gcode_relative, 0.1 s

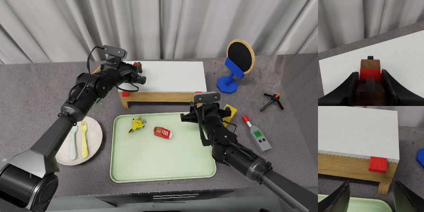R 371 -147 141, 88 8 -47, 11 -99 3, 48. L 484 85 196, 75 -36 -55, -42 -91 2, 24. Camera 4 -2 722, 53 0 -85, -2 -100 -1

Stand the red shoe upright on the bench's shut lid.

T1 G91 G1 X-3.6 Y5.0 Z-4.0 A-0.4 B0.1 C4.2 S48.4
T2 G91 G1 X0.0 Y-0.3 Z-0.3 A0.0 B0.3 C-0.2 S17.8
